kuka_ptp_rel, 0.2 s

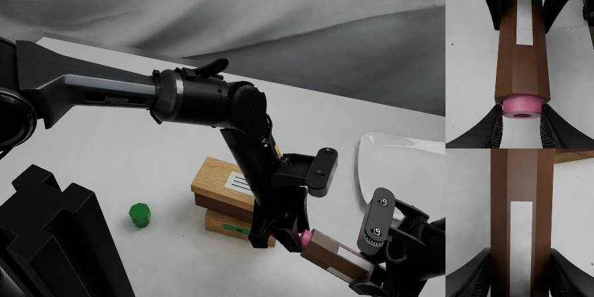R joints 1 78 -35 34 53 -101, 199 -194 115, 6 45 -89, 99 -14 -1, 42. L joints -41 112 -80 -37 52 67, 213 -93 134, -15 -51 -85, -99 12 11, 29. Camera -100 -86 616, 66 23 -72, 32 -95 0

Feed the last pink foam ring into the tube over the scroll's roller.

R: PTP_REL {A1 0.00, A2 0.00, A3 0.00, A4 -0.09, A5 -0.04, A6 0.00}
R: GRIP(31.0)
L: PTP_REL {A1 -0.02, A2 -0.09, A3 0.09, A4 -0.02, A5 -0.13, A6 -0.09}
L: GRIP(21.5)
